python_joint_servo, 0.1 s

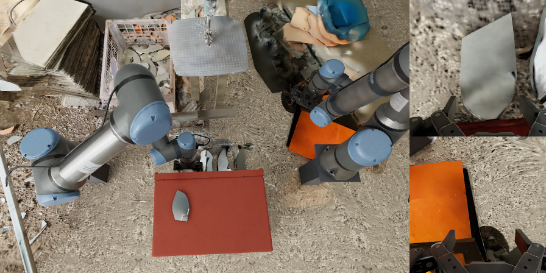R joints -50 -105 -155 -11 90 -112, 300 -470 -373, 0 0 -100, 48 88 0, 87. L joints -155 -148 -122 -6 78 -62, 9 83 -572, -24 1 -97, -5 -100 0, 88. Camera -257 13 656, 36 -1 -93, 1 -100 1
right.servo_j([-0.867, -1.828, -2.702, -0.188, 1.572, -1.950])
right.gripper.move(0.087)
left.servo_j([-2.702, -2.590, -2.134, -0.107, 1.358, -1.078])
left.gripper.move(0.088)

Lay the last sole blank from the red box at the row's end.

right.gripper.move(0.088)
left.servo_j([-2.702, -2.546, -2.152, -0.132, 1.358, -1.078])
